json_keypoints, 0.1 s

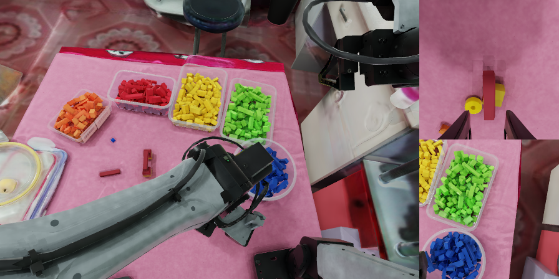R 280 -277 313, 48 -1 -88, -1 -100 0, 98. L 139 -33 58, 1 0 -100, -79 61 -1, 27. Camera 66 12 560, 43 -15 -89, -14 -99 9
{"right": {"points": [222.0, -276.0, 418.1, 280.7, -217.8, 312.9, 279.0, -336.0, 313.0]}, "left": {"points": [138.0, -33.2, 178.3, 120.1, -18.8, 58.2, 157.5, -47.7, 58.5]}}

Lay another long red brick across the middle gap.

{"right": {"points": [221.9, -276.0, 418.0, 280.7, -217.9, 312.9, 279.0, -336.1, 313.0]}, "left": {"points": [138.1, -33.2, 165.4, 119.8, -18.8, 45.5, 156.1, -46.8, 45.4]}}
